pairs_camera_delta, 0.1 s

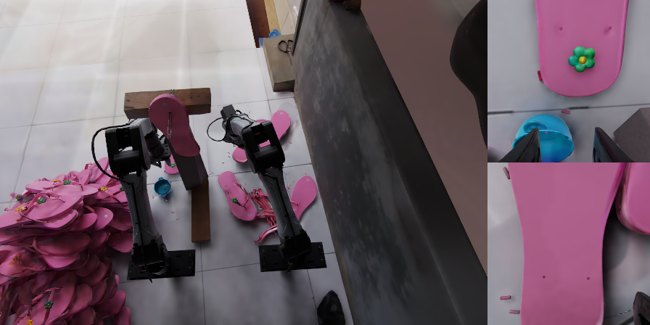R -3 -82 1175, 15 21 97, 89 40 -23, 97. L -338 6 1131, 9 59 80, 99 -16 1, 37. Camera 1089, 0 -46 -89

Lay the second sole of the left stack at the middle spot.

R: position x=+0 y=+0 z=+0 grip=+1 | L: position x=-17 y=-26 z=-9 rotation rx=+16.4 ry=+5.0 rz=+4.6 grip=+2
